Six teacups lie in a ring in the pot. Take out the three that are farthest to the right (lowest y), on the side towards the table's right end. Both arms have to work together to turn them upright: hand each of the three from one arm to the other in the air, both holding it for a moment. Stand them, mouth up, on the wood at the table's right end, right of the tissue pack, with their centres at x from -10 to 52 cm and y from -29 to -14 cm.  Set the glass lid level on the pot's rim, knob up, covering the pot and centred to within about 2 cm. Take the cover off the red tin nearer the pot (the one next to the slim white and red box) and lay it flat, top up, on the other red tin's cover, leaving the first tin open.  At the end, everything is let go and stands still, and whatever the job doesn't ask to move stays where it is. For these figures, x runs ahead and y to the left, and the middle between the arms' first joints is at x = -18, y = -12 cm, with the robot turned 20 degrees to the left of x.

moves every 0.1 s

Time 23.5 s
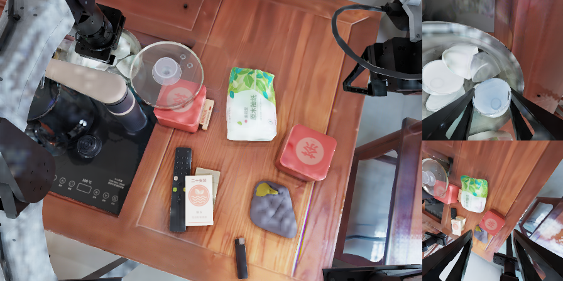C576 R560602299473595515596525513068 L445643339497597525525477594054

L500496500
L500496500
L500497500
L500497500
L500497500
L500497500
L500497500
L500497500
L500497500
L500497500
L500497500
L500497500
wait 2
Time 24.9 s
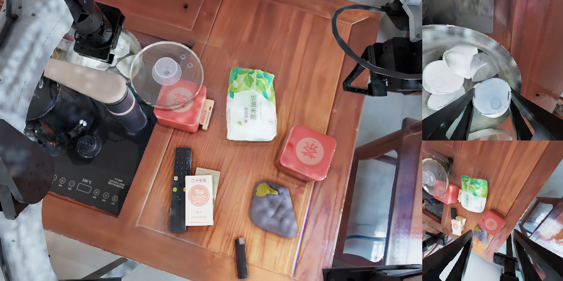C576 R560602299473595515596525513068 L445642339497597526526476594054

hold
hold
R495502501499500501500 L501491499501502499500
R490503502498499501500 L501480498502504498500
R485504503497499502500 L502469498503506498500
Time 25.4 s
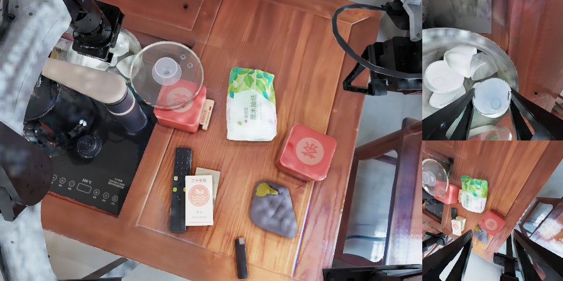C576 R560602299473595515596525513068 L445641339497596527527475593054

R482506504496499502500 L503462497504508497500
R478509502495498503500 L504459494504510497500
R477509502494498503500 L504461490503511497500
R474509502494498504500 L507459487504515499500
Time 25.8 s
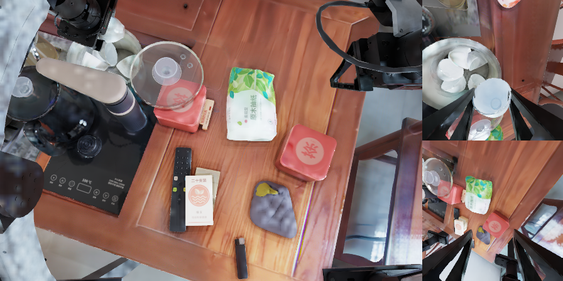C576 R554603301471595513595527515068 L446625339501594534536467588054

R471509503493498505500 L510457485505518500500
R470511502492498505500 L518456479509525504500
R469511502492498506500 L527455474513531508500
R469511502492497506500 L537468469516536512500
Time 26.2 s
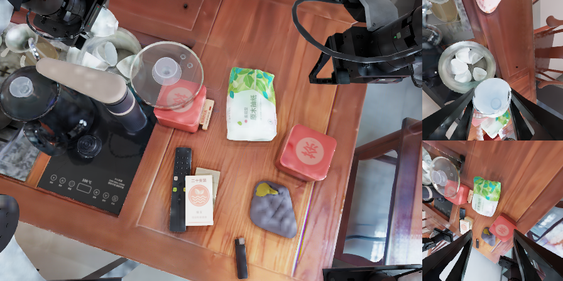C576 R546605303466594508593532518068 L450609331505590543556462574054

R468511501493497506500 L545479473520539514500
R468511501493497507500 L547496478523539516500
R467511501493497507500 L545505485525538517500
R467510503494497507500 L545510490528538516500
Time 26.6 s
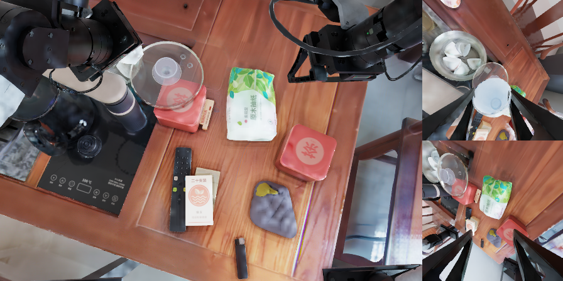C576 R538607304461592503590538520068 L464607317513583554585463538054

R466510504494497507500 L547509494530538515500
R466510503494497507500 L548509496533538512500
R467510503494497508500 L550508497534538510500
R467511503494498508500 L552508498534539508500
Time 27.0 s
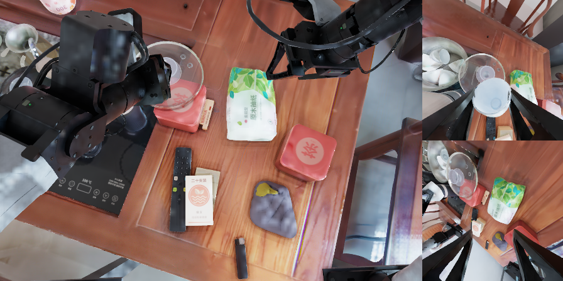C576 R530609306455589498587544522068 L477615309525572565596472494054

R467511503494498508500 L555505499534541505500
R468510504495498507500 L557502500534542502500
R469509503495498507500 L557500499534544500500
R472509502496499506500 L557497500533545497500
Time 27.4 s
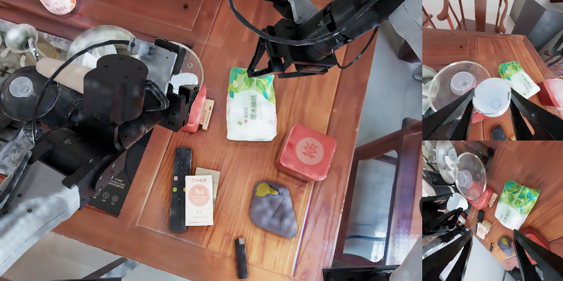C576 R522611308450586494584550522068 L490619307547556568586484452054

R474509502496499506500 L557499499531546496500
R475509502496499505500 L552503499526544495500
R476509503496499505500 L547504496523542495500
R481508501496499504500 L532501496517530495500
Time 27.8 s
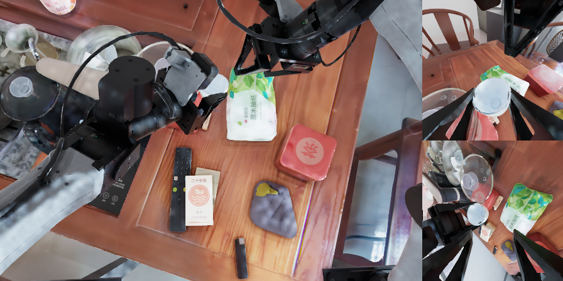C576 R517612309446584493581554523068 L502621307571544556564495423054

R486507499496500503500 L520496498512519496500
R490506498497500502500 L513492500509511496500
R492505498497500501500 L509494502506507496500
R492505498 L507497503504505497500
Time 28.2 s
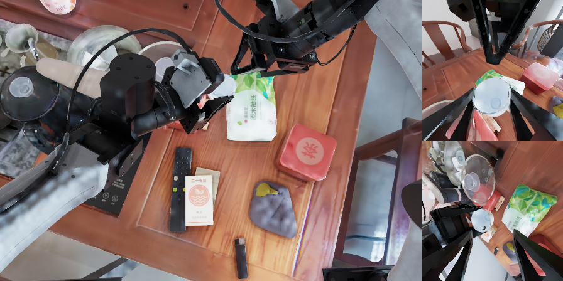C576 R516613309445583493580555522068 L506620306578538549553501415054

R492506497497500501500 L506499503503504497500
R494506497497500500500 L504501503502503498500
R496505497 L502503502
R499505499 L501502501
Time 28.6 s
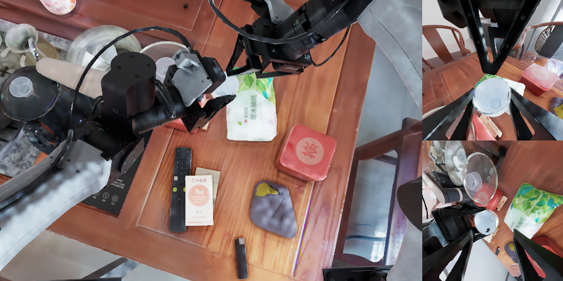C576 R514613309444583491580556522068 L507620306581536547550502413054

R500504500
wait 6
L499502500
L499502500
hold
hold
R494503497
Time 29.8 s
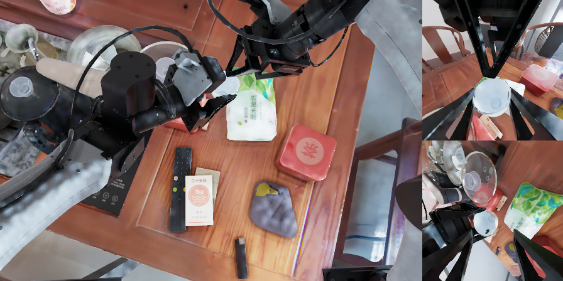C576 R514614309445583490580556521068 L507620306581535547550502413054

R488506495500499499500
R481508494
R478507494503499499500
R481510497503500498500
